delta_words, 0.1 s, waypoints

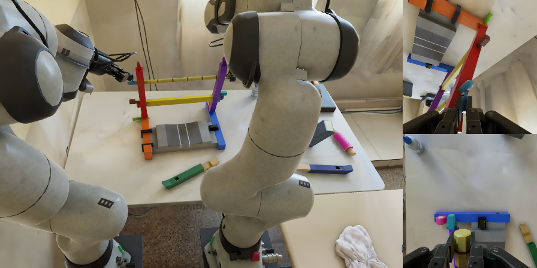R 162 655 899, -1 100 1, 20 1 -98, 23. L -212 619 816, 53 70 48, -66 -1 75, 10. Camera 922, 5 74 67, 100 -7 0

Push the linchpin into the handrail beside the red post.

R right 0 tipaway 0 close 23 L right 1 down 10 near 1 tipaway 0 close 10
